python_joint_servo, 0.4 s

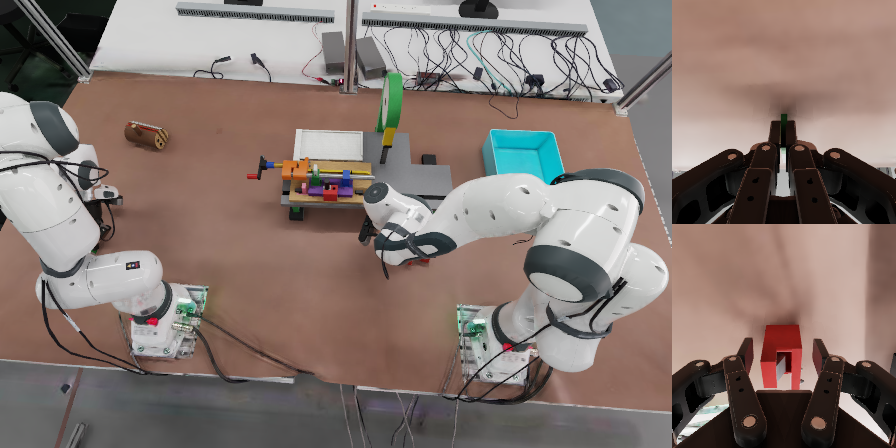R joints 82 13 -24 -142 -2 132 -14, 224 -225 51, -11 -37 -92, 96 -28 0, 57. L joints 16 27 23 -137 25 125 25, 183 831 20, -70 7 -71, -10 -99 1, 6. Camera -163 -22 1113, 41 2 -91, 7 -100 1
right.servo_j([1.427, 0.227, -0.424, -2.474, -0.035, 2.310, -0.248])
right.gripper.move(0.057)
left.servo_j([0.285, 0.467, 0.406, -2.392, 0.430, 2.189, 0.443])
left.gripper.move(0.006)

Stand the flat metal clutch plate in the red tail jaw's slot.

right.servo_j([1.440, 0.164, -0.429, -2.442, -0.069, 2.189, -0.217])
left.gripper.move(0.000)
